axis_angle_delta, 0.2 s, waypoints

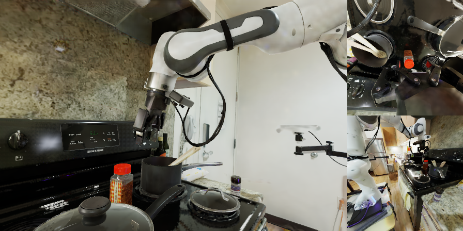R 679 49 216, 21 3 -98, -12 99 1, 88. Camera 349 513 295, 45 -89 2, -89 -45 5

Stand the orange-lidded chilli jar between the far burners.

position: 0.2 0.1 0.3; gripper: 8.8
